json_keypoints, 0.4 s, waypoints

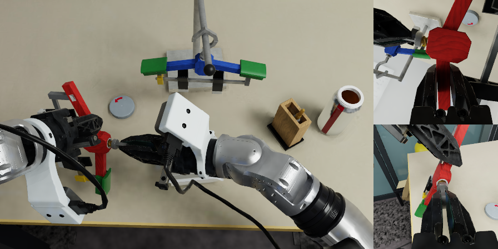R 290 83 180, 21 96 -19, 97 -23 -4, 5. L 318 133 195, 61 -36 -71, 5 91 -42, 14. Camera 68 -2 670, 46 0 -89, 0 -100 0
{"right": {"points": [264.0, -32.2, 202.3, 277.6, 85.6, 180.1, 301.9, 80.0, 179.1]}, "left": {"points": [245.3, 176.2, 279.9, 319.1, 148.7, 187.8, 317.4, 117.8, 202.0]}}

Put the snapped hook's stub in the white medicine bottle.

{"right": {"points": [262.2, -29.8, 204.0, 282.0, 84.7, 172.4, 294.2, 85.2, 188.2]}, "left": {"points": [246.0, 177.6, 279.8, 319.2, 143.8, 190.3, 318.2, 125.6, 198.6]}}
